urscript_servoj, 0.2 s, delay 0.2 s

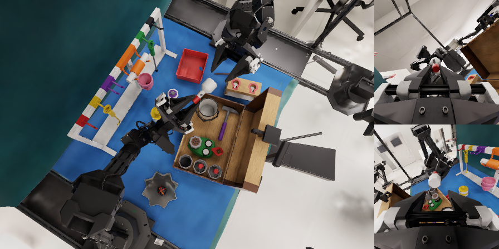R joints 37 -31 55 -95 49 129, -50 -133 280, 23 95 -19, 91 -28 -31, 56. L joints 10 19 33 41 -89 19, -22 -20 268, -46 -78 43, -75 9 -65, 18. Camera -118 201 891, 12 -22 -97, -87 -49 0
servoj([0.6417, -0.5497, 0.9568, -1.6660, 0.8601, 2.2462]) # right
rq_move(46) # right
servoj([0.1769, 0.3359, 0.5751, 0.7154, -1.5548, 0.3341]) # left
rq_move(186) # left

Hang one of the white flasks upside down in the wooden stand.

servoj([0.6408, -0.5512, 0.9528, -1.6748, 0.8672, 2.2550]) # right
rq_move(45) # right
servoj([0.1840, 0.3418, 0.5931, 0.7093, -1.5649, 0.3250]) # left
rq_move(237) # left
